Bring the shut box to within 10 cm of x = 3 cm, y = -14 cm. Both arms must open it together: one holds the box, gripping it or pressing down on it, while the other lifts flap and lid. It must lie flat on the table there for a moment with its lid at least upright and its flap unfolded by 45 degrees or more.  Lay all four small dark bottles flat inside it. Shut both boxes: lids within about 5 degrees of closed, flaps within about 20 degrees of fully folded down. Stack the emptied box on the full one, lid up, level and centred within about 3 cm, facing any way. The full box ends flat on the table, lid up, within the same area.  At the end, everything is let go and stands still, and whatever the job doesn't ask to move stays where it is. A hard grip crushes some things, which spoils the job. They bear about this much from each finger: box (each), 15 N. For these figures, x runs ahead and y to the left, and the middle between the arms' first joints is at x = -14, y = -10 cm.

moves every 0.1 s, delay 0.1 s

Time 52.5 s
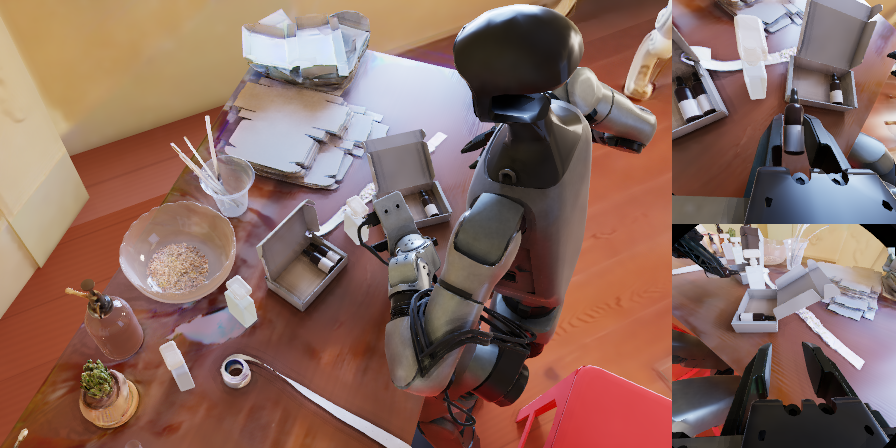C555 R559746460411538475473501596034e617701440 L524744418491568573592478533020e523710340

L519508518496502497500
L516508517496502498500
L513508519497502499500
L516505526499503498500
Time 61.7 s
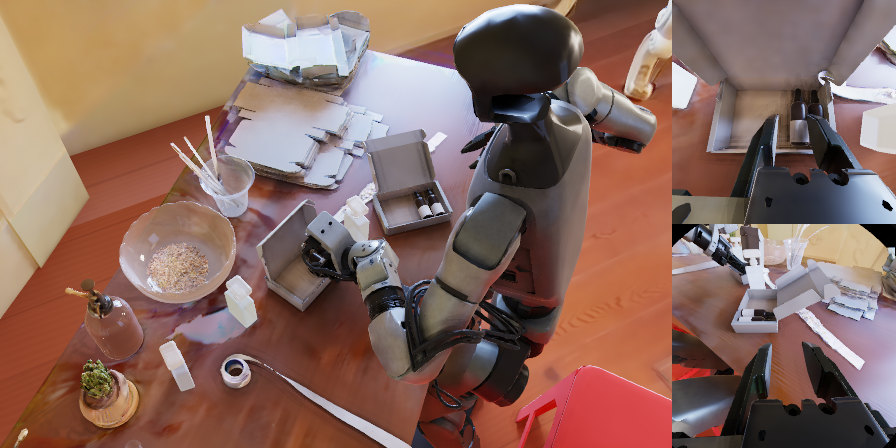C555 R559746460411538475473501596033e617701440 L487754408445571544563500578031e521712344

L495510501
L499507501
L501503502
L501501502
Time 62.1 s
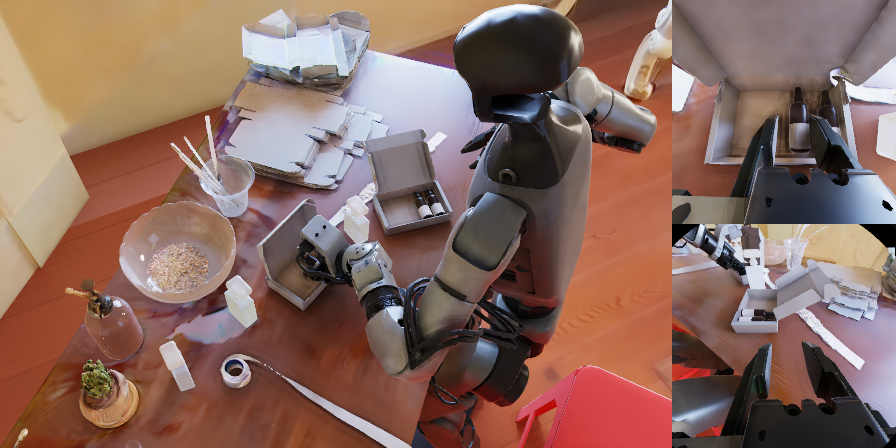C555 R559746460411538475473501596033e617701440 L485757408445572543563501578031e521713345

L502501502
L502501502501501499481
L502500502501501499481
L501500501500500500489
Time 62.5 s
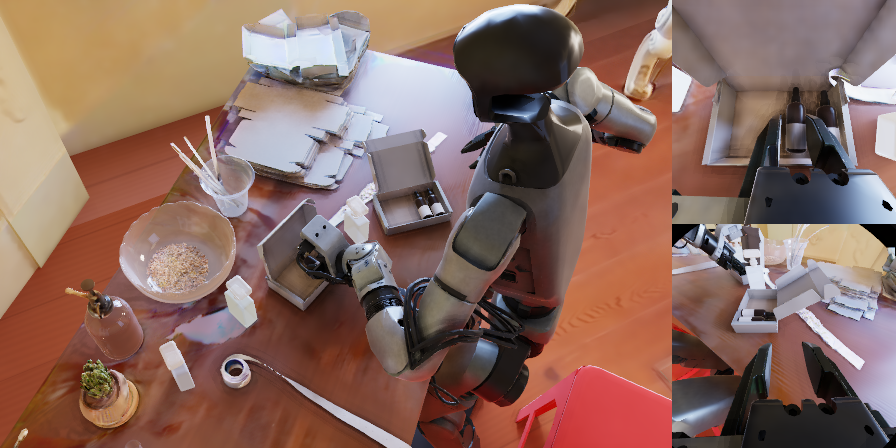C555 R559746460411538475473501596033e617701440 L485757408446571544563500578022e521713345

L501500501500500500494
L501500501500500500494
L501500501500500500494
L502488500500500500504
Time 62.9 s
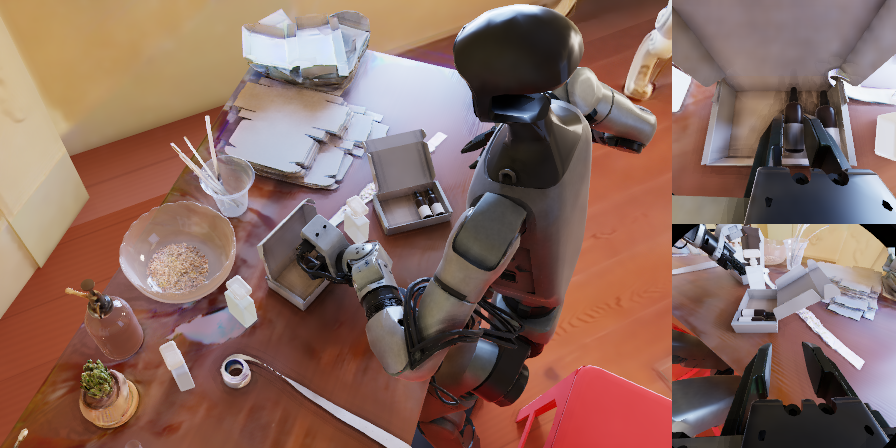C555 R559746460411538475473501596033e617701440 L485757408445571544563500578019e520712345

L503475499
L513470495501505499500
L522473492501509499500
L534483490501514498500
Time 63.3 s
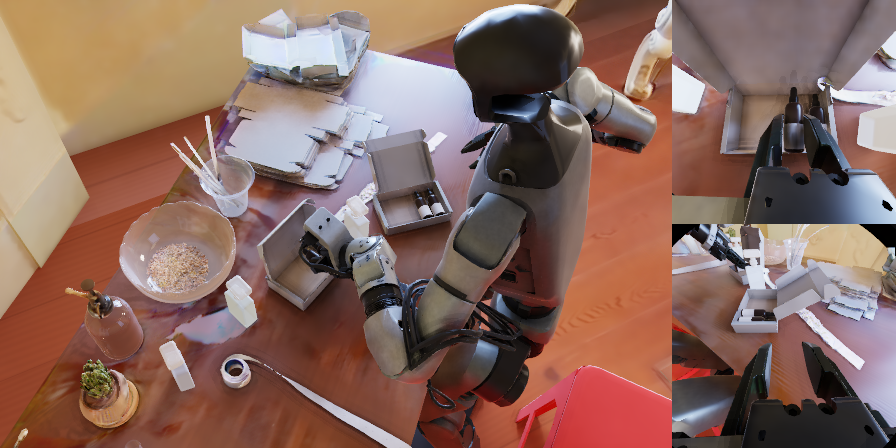C555 R559746460411538475473501596033e617701440 L488750407447572545565501576019e520710342

L539488492502516498500
L533492493503514499500
L531492499503514501500
L534492503503516501500
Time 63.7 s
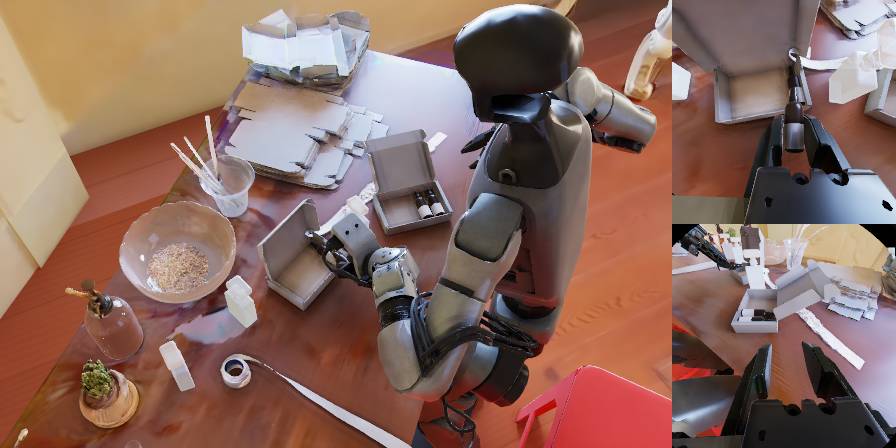C555 R559746460411538475473501596033e617701440 L501748403458573554577498563019e523703334

L531495503502514500500
L532497507501514499500
L535498514501515499500
L533500513501514499500
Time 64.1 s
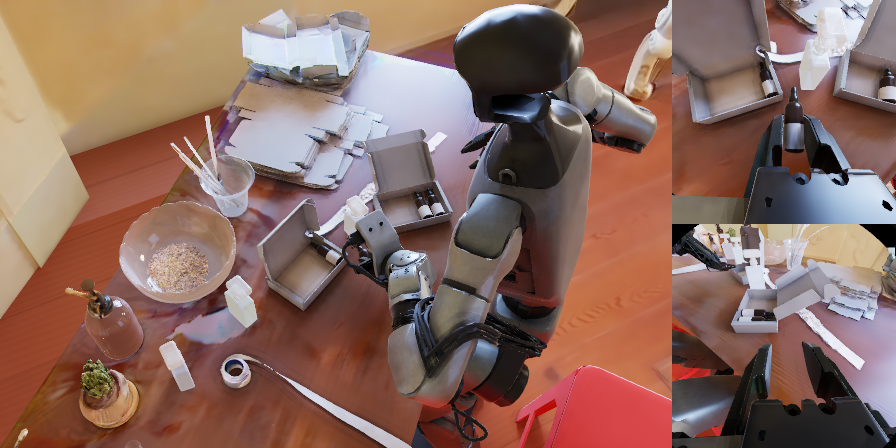C555 R559746460411538475473501596033e617701440 L511746405468571562587496549019e524702333

L532502517500512499500
L529502522499511499500e494522523
L528501524499510499500e492522526
L526505523497507498500
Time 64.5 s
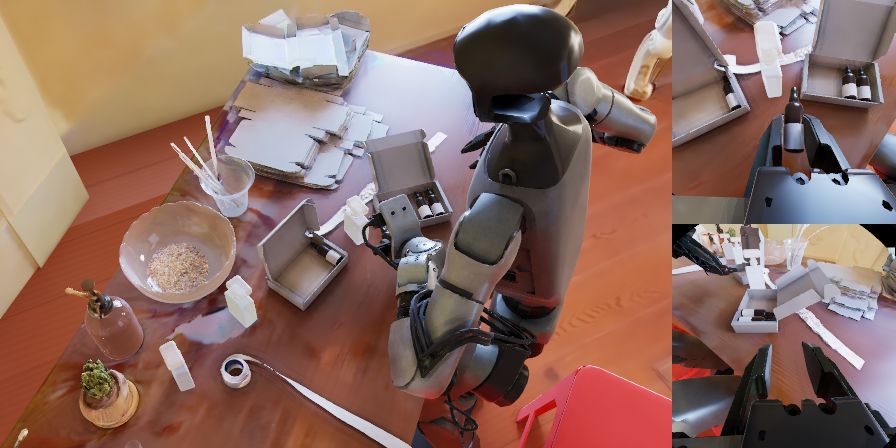C555 R559746460411538475473501596033e617701440 L520744414477569568593496536019e523709339

L524507527497504498500
L522506531498503498500
L516508528496502499500
L513508526496502499500
